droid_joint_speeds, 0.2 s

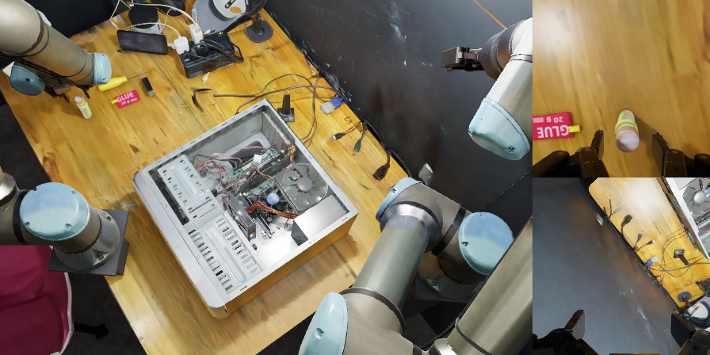R joints 60 -147 114 -84 -76 -26, 256 -349 623, 49 0 -87, 0 100 0, 88. L joints 94 -60 126 -156 -90 -19, 457 597 112, 0 0 -100, -40 91 0, 53. Camera -298 -14 1329, 40 2 -92, 7 -100 1

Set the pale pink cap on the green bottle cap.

[0.00, 0.00, 0.00, 0.00, 0.00, 0.00, 0.00, 0.00, -0.15, -0.02, 0.17, 0.00, 0.00, 0.00]
